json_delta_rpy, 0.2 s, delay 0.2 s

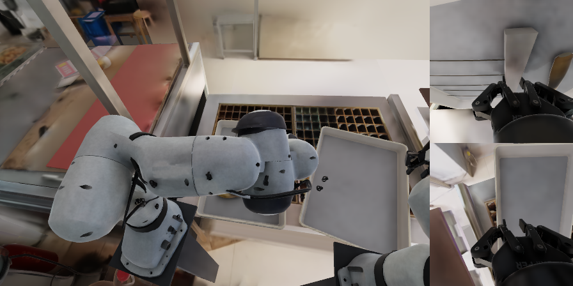R 458 -547 197, -17 2 -98, 16 99 0, 42. L 421 94 44, 0 51 -86, -100 0 0, 41. Camera -118 -8 1012, 55 28 -79, 29 -95 -13

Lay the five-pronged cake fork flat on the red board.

{"right": {"grip": 0.47}, "left": {"position": {"x": -0.4, "y": 0.5, "z": 4.7}, "grip": 0.01}}
